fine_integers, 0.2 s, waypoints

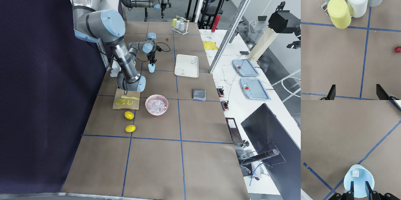R 326 -19 105, -1 0 -100, 70 -72 0, 29. L 429 853 212, -9 1 -100, 9 -100 -2, 88. Camera 382 -1137 1019, -4 57 -82, 100 6 -1
32560,-1924,10483,-29111,-11804,124,2878,42927,85339,21207,-31175,-1380,1322,8780

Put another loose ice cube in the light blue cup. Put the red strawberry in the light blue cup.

32618,-1973,12866,-29130,-11778,128,2854,42930,85336,21210,-31175,-1380,1321,8780
